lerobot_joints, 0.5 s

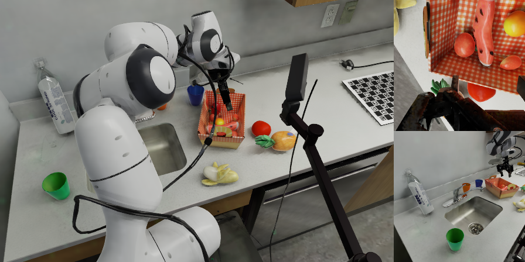R joints 11 39 -53 -95 11 114 66, 502 -400 167, -29 -22 -93, 92 -34 -21, 74. Camera -202 0 881, 63 -24 -73, -36 -93 0
{"j1.pos": 11.0, "j2.pos": 38.7, "j3.pos": -52.5, "j4.pos": -95.4, "j5.pos": 10.6, "j6.pos": 114.5, "j7.pos": 66.2, "grip.pos": 84}

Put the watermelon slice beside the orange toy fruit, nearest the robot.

{"j1.pos": 17.4, "j2.pos": 36.9, "j3.pos": -51.0, "j4.pos": -106.4, "j5.pos": 10.7, "j6.pos": 126.9, "j7.pos": 70.7, "grip.pos": 79}
